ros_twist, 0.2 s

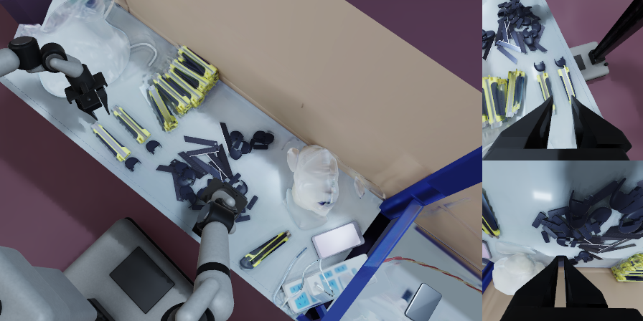R 465 -104 86, 37 4 -93, -12 99 -1, 10. L 372 286 127, -18 -56 -81, -96 29 1, 30. Camera 318 -282 1368, 17 17 -97, 71 -71 0

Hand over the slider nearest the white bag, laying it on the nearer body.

right_twist: {linear: {x: -0.021, y: 0.038, z: 0.007}, angular: {x: 0.00, y: 0.00, z: 0.25}}
right_gripper: {position: 0.000}
left_twist: {linear: {x: 0.000, y: -0.042, z: 0.000}, angular: {x: -0.07, y: 0.04, z: -0.03}}
left_gripper: {position: 0.029}
